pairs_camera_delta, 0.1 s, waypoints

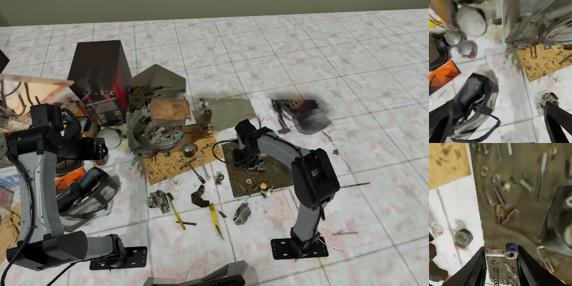R 102 96 987, -26 49 83, 96 4 28, 34. L -406 27 756, 1 12 99, 100 -3 -1, 98. Camera 929, -2 -57 -82

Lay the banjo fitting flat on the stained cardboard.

R: position x=-34 y=-29 z=+15 rotation rx=+1.3 ry=+3.9 rz=+18.9 grip=-34 | L: position x=+0 y=+0 z=+0
